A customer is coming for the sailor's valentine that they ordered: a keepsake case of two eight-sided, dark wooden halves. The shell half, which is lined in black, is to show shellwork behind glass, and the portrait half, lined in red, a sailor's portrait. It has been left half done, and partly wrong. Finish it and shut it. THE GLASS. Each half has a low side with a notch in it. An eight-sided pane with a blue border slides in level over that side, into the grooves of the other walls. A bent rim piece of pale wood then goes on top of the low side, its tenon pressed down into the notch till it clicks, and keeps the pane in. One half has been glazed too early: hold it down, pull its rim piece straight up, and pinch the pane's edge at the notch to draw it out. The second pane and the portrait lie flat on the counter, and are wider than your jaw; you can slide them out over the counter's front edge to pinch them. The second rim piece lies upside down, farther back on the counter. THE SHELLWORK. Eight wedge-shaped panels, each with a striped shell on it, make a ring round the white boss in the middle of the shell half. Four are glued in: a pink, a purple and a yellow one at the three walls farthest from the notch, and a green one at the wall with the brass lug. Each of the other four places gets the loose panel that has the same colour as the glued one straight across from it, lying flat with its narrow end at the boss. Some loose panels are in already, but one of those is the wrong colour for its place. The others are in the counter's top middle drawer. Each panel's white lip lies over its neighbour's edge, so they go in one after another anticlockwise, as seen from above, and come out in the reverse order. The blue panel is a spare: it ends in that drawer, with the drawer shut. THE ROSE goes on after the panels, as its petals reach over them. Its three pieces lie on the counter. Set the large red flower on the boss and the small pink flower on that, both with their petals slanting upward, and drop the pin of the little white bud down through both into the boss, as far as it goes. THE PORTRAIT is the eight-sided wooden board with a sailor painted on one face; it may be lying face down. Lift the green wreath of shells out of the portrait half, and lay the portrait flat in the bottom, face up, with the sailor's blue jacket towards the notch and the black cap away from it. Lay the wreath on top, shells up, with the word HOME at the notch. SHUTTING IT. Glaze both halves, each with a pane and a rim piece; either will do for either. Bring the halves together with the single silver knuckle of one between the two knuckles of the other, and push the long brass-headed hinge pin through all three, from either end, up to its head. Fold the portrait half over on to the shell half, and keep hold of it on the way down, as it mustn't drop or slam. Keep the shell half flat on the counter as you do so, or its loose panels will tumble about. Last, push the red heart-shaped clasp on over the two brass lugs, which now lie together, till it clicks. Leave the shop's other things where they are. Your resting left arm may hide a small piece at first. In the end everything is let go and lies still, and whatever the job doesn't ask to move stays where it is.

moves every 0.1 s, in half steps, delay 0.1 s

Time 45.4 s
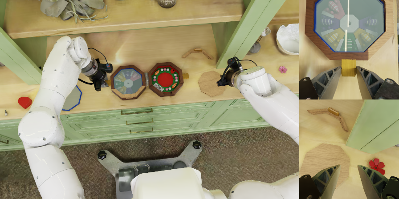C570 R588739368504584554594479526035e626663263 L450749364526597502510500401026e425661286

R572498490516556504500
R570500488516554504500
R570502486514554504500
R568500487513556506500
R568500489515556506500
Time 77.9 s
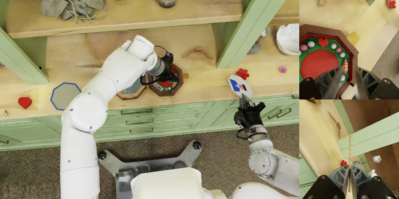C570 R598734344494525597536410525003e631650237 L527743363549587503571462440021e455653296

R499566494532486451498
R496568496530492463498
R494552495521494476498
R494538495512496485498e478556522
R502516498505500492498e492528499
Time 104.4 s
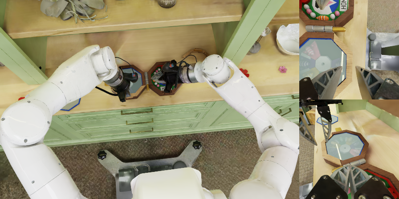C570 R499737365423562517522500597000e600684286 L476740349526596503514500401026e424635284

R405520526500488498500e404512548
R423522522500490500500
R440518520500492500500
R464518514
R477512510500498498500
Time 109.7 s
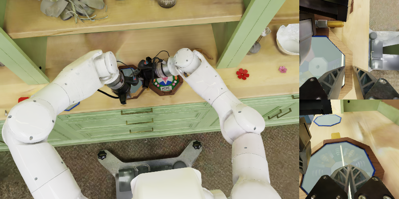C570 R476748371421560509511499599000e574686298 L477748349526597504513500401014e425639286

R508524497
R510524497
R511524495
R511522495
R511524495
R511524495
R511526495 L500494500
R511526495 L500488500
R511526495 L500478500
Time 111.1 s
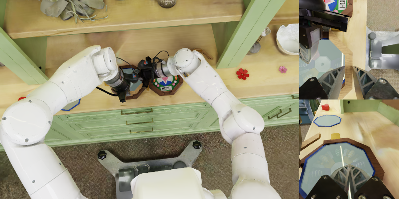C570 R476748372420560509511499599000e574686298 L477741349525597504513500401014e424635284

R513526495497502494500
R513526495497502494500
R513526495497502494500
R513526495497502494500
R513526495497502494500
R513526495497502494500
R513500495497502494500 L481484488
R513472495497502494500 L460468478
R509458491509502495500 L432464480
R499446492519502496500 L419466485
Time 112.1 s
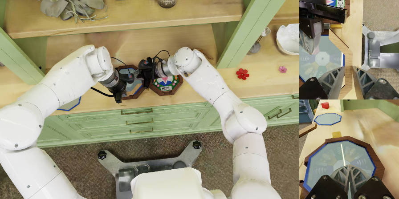C570 R478746371423563510512499599000e577686297 L472736346526597503513500401014e420632280

R497462474533502494500 L400472493
R498476464547502489500 L387476500
R496488447550500487514 L379480505
R492490443552502488506 L381480505
R494496443552502488506 L401482505e473516475
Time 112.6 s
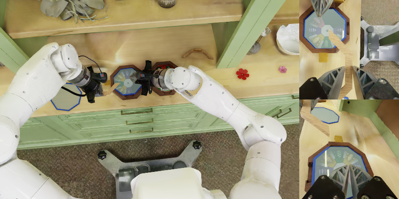C570 R478738366429561536514462591006e591689289 L446729344526596503512500401014e411630271

R493500439550500487500 L417486505e478516481
R494502443550502485505 L449492503
R494504445552504486500 L466496500
R494516443550502487500 L482500500
R494528441550502487500 L490502501
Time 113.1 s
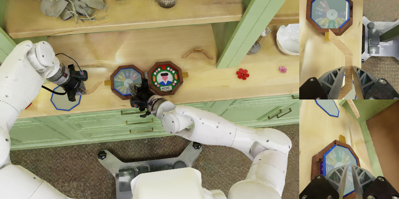C570 R477737355438543566509421561011e597695280 L431726345526597504513500401014e407632267

R496542443548502485500e480550460 L496502500
R496554445544502485500
R501556458536504488500
R500548466529504491500
R502530480519504494500
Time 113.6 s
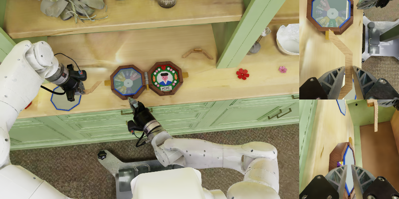C570 R476745344444519580500403523011e592705272 L431726345526597504513500401014e407632267

R501522488511502495500
R502506498506502499500
R502504498e499508488
Re501506490
R504498504
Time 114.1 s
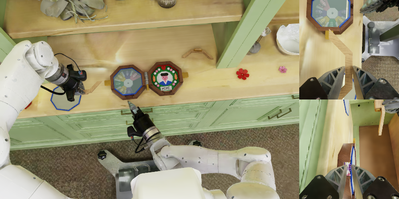C570 R476748341445514582498401516011e589709269 L431726345526597504513500401014e407632267

R502496504
R502496504
R502496504
R502498502
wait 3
R493500513
R485500527
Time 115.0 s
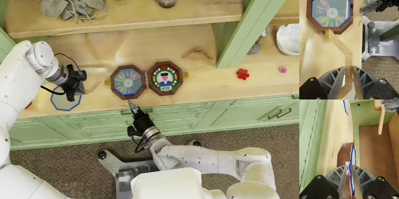C570 R476748342445514583498401516011e589709268 L431726345526597504513500401014e407632267

R487498523
R494498519
R494502519
R496500516e491508493
R496500514e493508489
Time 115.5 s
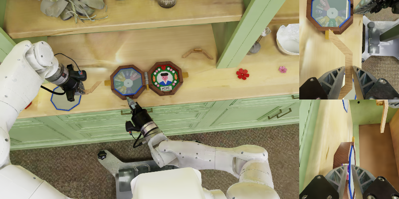C570 R474748347445514583498401515011e587709270 L431726345526597504513500401014e407632267

R499506512
R498504514
R499502508
R497500510504502498500
R497502512508500501500
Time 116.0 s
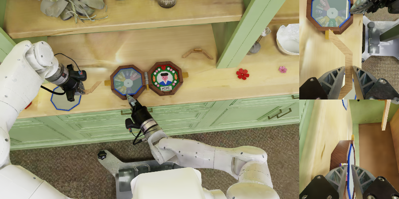C570 R474748350446514583498401515011e586710269 L431726345526597504513500401014e407632267

R497500510508500501500
R501504506506500499500
R498502500508500501500
R498504498510500501496e490514483
R498506498510500501500e488514481
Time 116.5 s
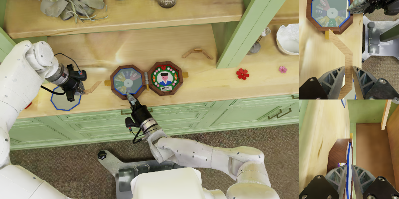C570 R474748352446507584499400508010e584711269 L431726345526597504513500401014e407632267

R500506500504500500492
R500502500500500500496
hold
hold
hold
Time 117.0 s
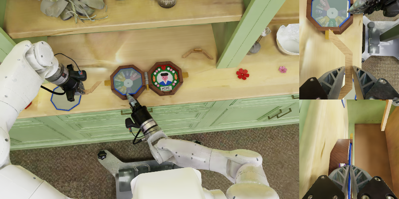C570 R474748352446505584499400505004e583713267 L431726345526597504513500401014e407632267

R498500498506500501497
R498500498512500501497
R500502500508500501497
hold
hold
hold
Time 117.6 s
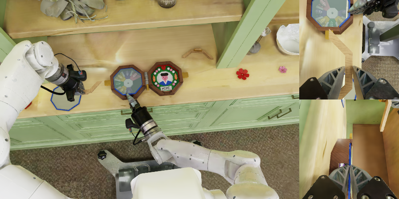C570 R474748352446500584500400500003e581714266 L431726345526597504513500401014e407632267

R499500490
R502500480
R503500470
R504500464
R503500456
R503500452
R504500448
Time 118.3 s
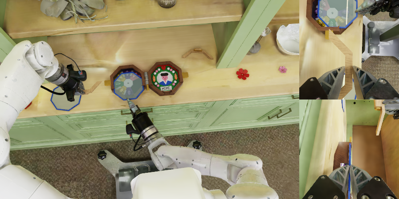C570 R475748344446500584500400500003e584714263 L431726345526597504513500401014e407632267

R506500448e512508465
R503500450e512510463
R505498454
R509478471
R512460485
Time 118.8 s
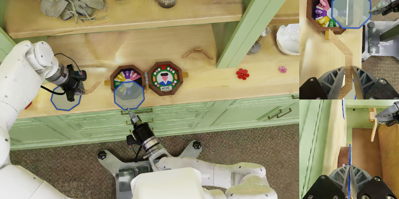C570 R476748333446501584499400500003e587715256 L431726345526597504513500401014e407632267

R536464500
R560480507e551482475
R563492509e548482467
R566496507
R569496510
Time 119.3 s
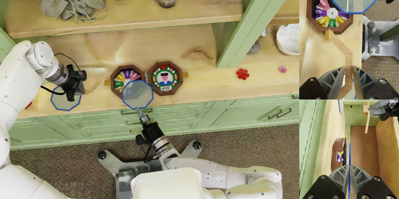C570 R487743333446501584499400500003e598711253 L431726345526597504513500401014e407632267

R575498512
R573496510502502500498
R573494510
R572496508
R544496505
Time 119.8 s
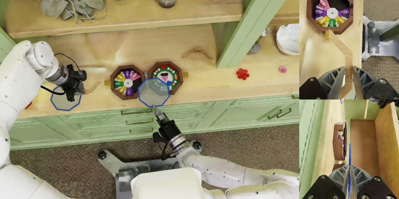C570 R505743336446500584500400500003e609703250 L431726345526597504513500401014e407632267

R536498504
R538496504
R546498507
R536498506
R528498505e509490489
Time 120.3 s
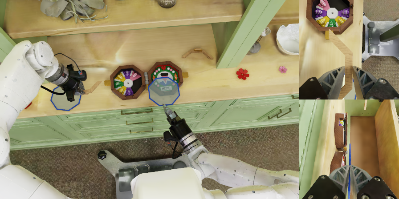C570 R516743337446500584500400500003e614697248 L431726345526597504513500401014e407632267

R522498502e507494489
R514506502
R506510501
R502512500
R500512500
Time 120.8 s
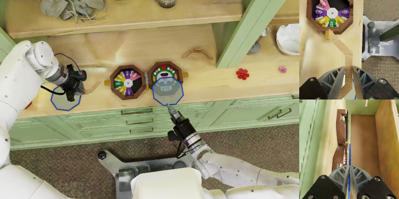C570 R519745338446500584499400500003e616696247 L431726345526597504513500401014e407632267

R500512500
R498506498
hold
hold
hold
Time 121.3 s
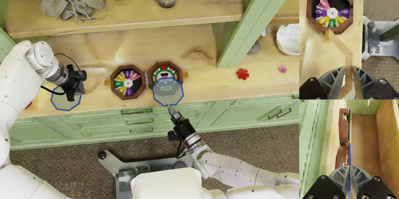C570 R520747338446500584499400500003e615697247 L431726345526597504513500401014e407632267

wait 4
R498506502
R496514502500502500498
R497514508
R498506514
R500502518
R500500522
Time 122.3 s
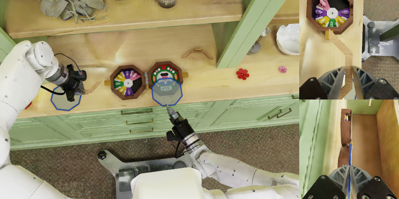C570 R518749339447500585500400500003e613699247 L431726345526597504513500401014e407632267

R502500522
R502500520
R502500516
R502500518
R502500520
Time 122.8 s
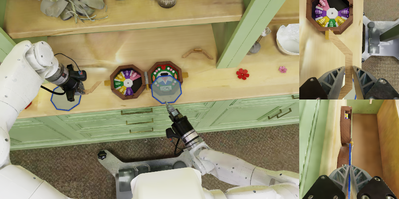C570 R518749342447500585500400499003e612700248 L431726345526597504513500401014e407632267

R502500518
R505500513
R505500511
R503500508
R503500508
R505500509
R505500509
